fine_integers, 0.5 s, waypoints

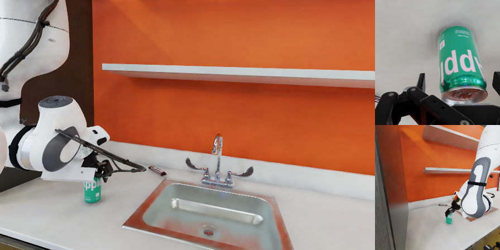R 463 149 79, 51 17 -84, -30 95 1, 88. Camera -78 -329 401, 95 25 -16, 26 -96 6
46305,14888,7935,-3903,25462,1235,8820

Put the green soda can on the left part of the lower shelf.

46797,15088,7649,-3906,25430,1225,3404
